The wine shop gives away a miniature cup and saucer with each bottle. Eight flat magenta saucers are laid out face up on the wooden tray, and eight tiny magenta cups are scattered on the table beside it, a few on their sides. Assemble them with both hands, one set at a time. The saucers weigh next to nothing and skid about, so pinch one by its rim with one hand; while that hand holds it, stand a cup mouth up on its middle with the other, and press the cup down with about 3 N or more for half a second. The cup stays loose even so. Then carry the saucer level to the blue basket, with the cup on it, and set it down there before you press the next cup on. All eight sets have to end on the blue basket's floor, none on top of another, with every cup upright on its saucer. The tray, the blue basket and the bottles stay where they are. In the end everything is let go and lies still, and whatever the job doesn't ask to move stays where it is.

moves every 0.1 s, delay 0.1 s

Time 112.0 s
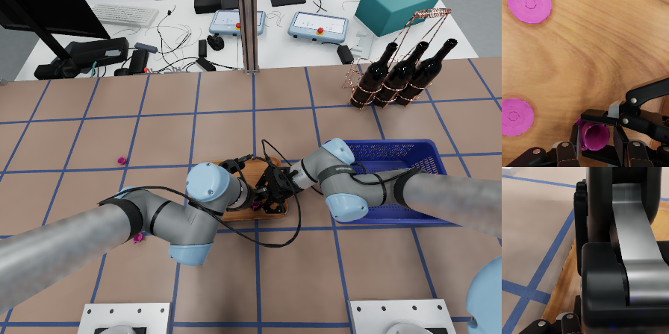C566 R498672289431567475467501594035 L500669290527596510590471532035

L494491499
L493492498
L493493497
R500498501 L493495497500500500505
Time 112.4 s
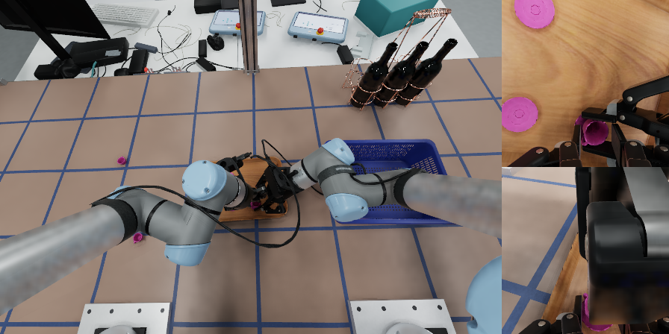C566 R498672289431568475467501594035 L499667290527596510590471532033

R500498501 L493495497500500500505
R500497501 L494496497500500500505
R500496501 L494496497499500500505
R500496501 L495497498
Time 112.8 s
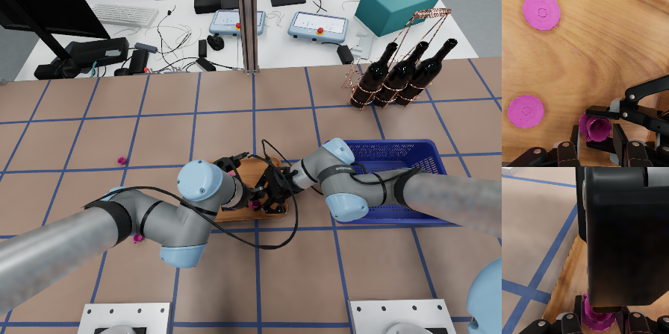C566 R498672289431568475467501594035 L497665290527596510590471532037

R500496501 L495497498
R500496501 L496498498
R500492501 L494495497
R500488500 L491493496
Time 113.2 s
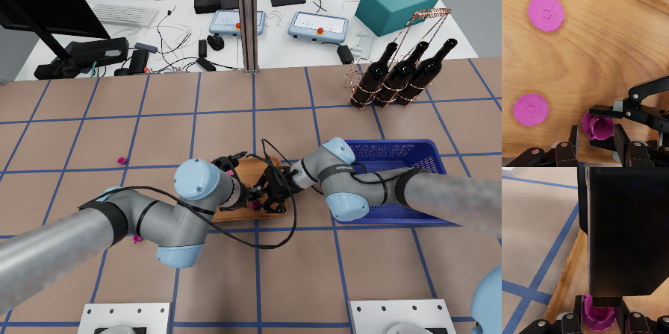C566 R498671289431568475467501594035 L496664289527596510590471532039

R500489500 L492494496
R500491501 L494496497
R500494501 L496498498
R500497501 L498500499
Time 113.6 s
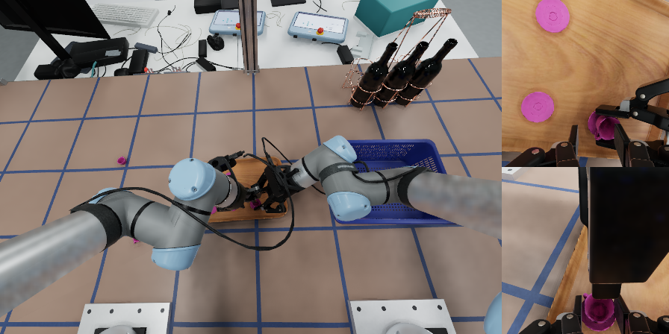C566 R498669289431568475467501594035 L495662289527596510590471532039

R500498501
hold
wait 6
L496500505500499500500
L483500517500495500500
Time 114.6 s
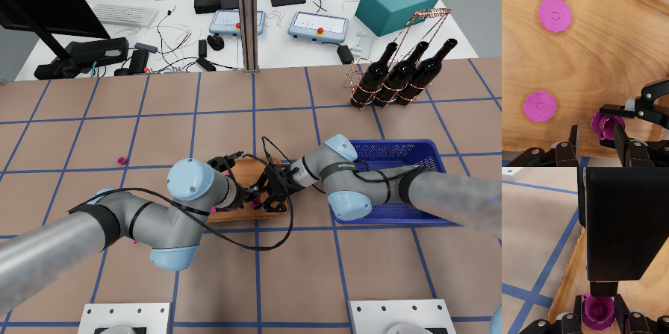C566 R498668289431568475467501594035 L494662288527596509590471532039

L463500537500490500500
L437501558500484500500
L408502576500479500500
L420502563500482500500
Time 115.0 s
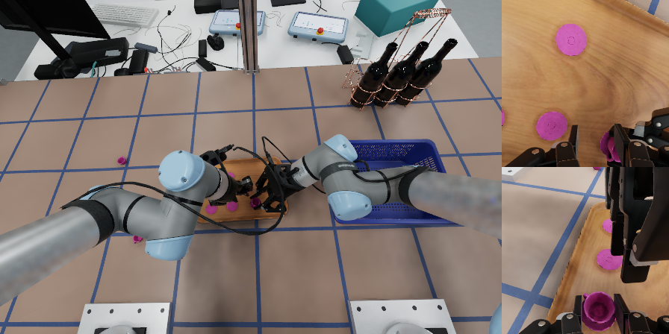C566 R498668289431568475467501594035 L489662294527596511588471537039

L398503570500479500500
L376504572500475500500
L396503557500480500500
L372503558500476500500
